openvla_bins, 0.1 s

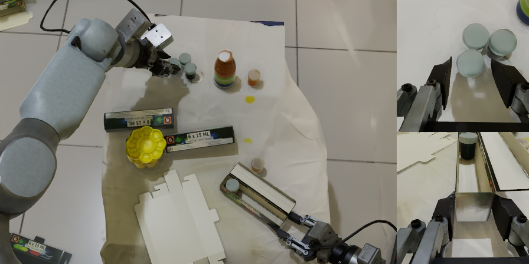R 177 198 1160, -76 -38 53, 60 -72 34, 36. L -63 -170 1253, 47 1 88, 59 74 -33, 42. Camera 1113, 0 -41 -91

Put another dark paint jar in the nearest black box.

128 128 128 128 128 128 90 128 128 128 127 129 128 43
